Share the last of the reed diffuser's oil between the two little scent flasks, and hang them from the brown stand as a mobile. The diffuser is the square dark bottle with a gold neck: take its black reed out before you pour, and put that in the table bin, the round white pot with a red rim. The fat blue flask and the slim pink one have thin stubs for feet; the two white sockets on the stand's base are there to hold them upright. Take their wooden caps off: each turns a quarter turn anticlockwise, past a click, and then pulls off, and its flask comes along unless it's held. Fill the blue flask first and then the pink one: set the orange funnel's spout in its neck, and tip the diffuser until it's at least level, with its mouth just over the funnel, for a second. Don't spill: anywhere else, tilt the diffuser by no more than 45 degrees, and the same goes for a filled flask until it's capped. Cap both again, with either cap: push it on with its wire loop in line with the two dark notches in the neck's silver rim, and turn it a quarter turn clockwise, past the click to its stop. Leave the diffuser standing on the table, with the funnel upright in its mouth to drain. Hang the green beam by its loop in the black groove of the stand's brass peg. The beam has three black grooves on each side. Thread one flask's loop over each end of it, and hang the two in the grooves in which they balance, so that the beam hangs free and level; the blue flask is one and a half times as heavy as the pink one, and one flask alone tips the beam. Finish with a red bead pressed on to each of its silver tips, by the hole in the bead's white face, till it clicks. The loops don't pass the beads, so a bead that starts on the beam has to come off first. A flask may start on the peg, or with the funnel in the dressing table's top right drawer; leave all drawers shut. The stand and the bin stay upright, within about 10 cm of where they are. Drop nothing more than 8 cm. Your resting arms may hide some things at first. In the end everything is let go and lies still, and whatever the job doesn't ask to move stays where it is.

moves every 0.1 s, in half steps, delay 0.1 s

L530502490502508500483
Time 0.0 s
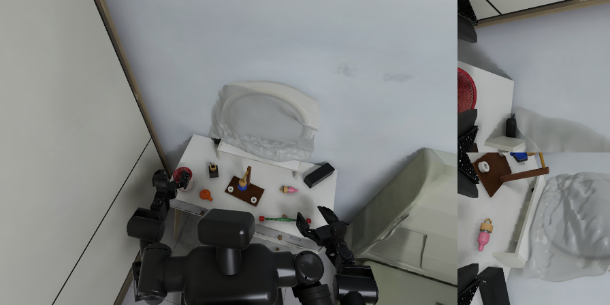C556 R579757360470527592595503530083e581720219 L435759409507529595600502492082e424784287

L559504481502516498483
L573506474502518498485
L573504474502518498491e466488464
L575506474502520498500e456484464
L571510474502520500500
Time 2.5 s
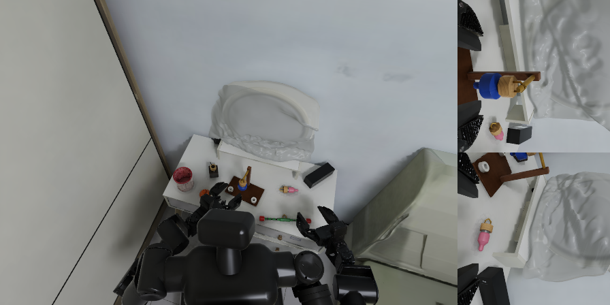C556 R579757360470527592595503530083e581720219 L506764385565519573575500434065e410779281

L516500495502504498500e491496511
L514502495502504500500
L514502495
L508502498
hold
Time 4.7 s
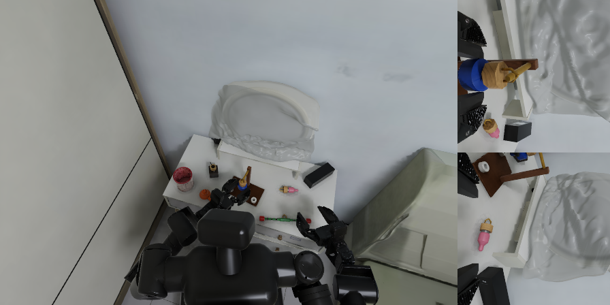C556 R579757360470527592595503530083e581720219 L516765390567520571573500432043e416781292

L500500500500500500460
L500500500500500500460
L500500498500500500460
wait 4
R490502501498484498470 L500496500
R478504501498470496470 L500490500
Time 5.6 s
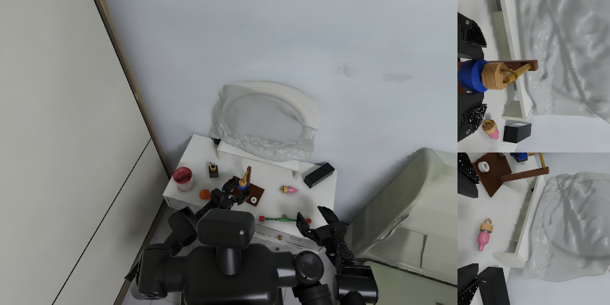C556 R578757360468527591595503532082e583720220 L516765390567520572573500432042e416781292

R480506503498464494473e582478535 L493490488
R480504505498464494485e582476541 L487492475
R482508501496464494500 L482498467
R482506501498464494500 L482500467
R484504505498468496500 L515514481500496500490
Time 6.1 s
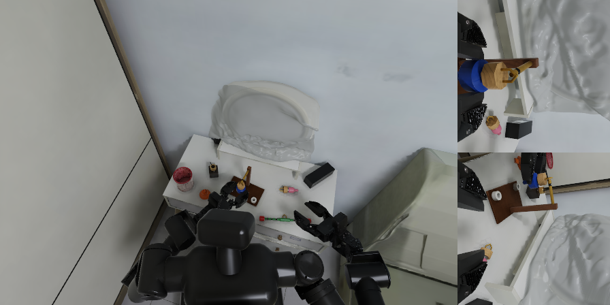C556 R571759360442531575579501561053e600717228 L513764385567520572573500432042e415781288

R486502505498472496500 L546530493500494500490
R488502505500478496500 L564536492500496498490
R488502505500478496500 L562536495500494498490
R486502503498474496500 L564538494500494498490
R488502503498476496500 L562536495498496498490
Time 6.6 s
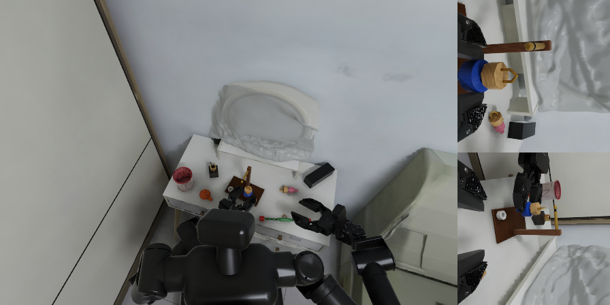C556 R566760360427534558562500578053e612718239 L523771384562519576578500437042e420783286

R478506509498480494500 L536520496
R465508514496480492500 L514502499
R449510523493488490500 L500496502
R442512529493500488500
R441508521493502490500 Le491498511
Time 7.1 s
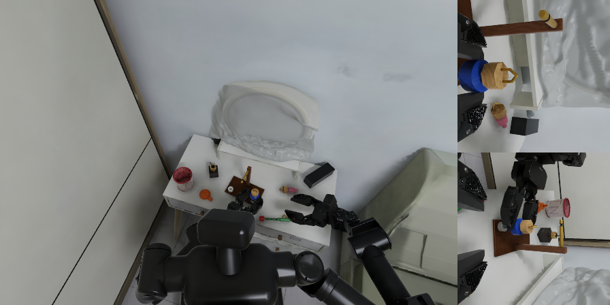C556 R558762364422542546551500586053e621717252 L529775383561520577578499438042e425784286

R439508519493504490500 Le491498513
R437510526493508488500
R435510524493506488500
R459504514498502492500
R469502512498502492500
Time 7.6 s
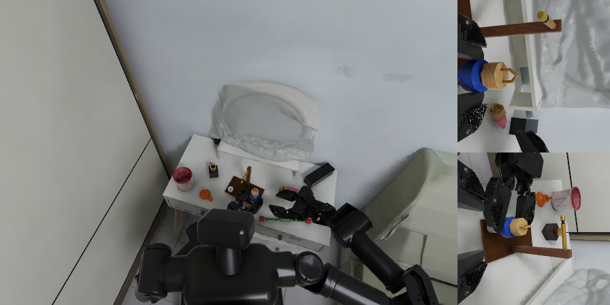C556 R544765370429551548556501583053e628716266 L529775383561519577578499438042e424784287

R469506514498506492500
R467502512498504494500
R474504509
R480502509500502496500
R484502507
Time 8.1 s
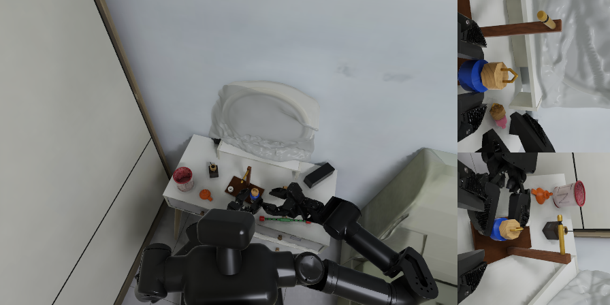C556 R537767374433556549560501580053e631715277 L529775383561519577578499438042e424784288

R486502505498500496500
R486502507
R488500509500502496500 Le493498510
R490500509 Le493498510
R492500504
